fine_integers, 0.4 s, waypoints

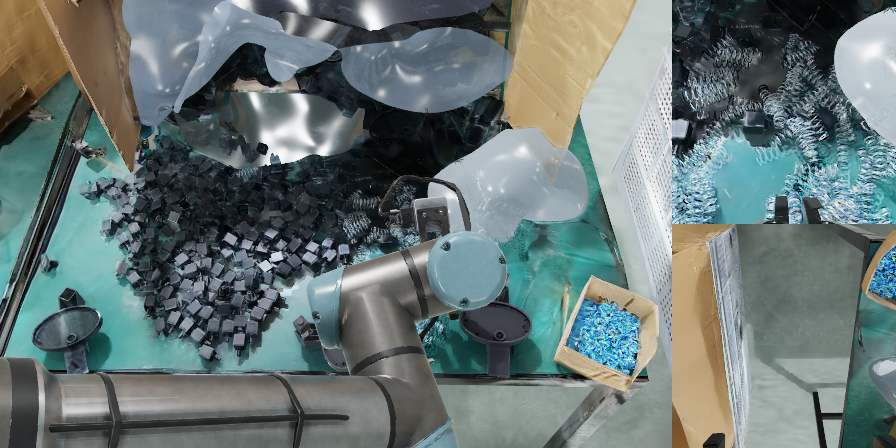R 372 -542 411, 47 -1 -88, 2 100 0, 88. L 447 -69 69, 50 7 -87, 14 -99 0, 12. Camera -1 -4 842, 56 7 -82, 4 -100 -5
37194,-54209,41140,254,26512,-107,8759,44683,-6851,6941,-29889,-2122,-8024,1182

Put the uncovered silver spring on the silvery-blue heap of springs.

37195,-54210,41140,255,26512,-107,8760,44680,-6850,6019,-29899,-2118,-8046,2619
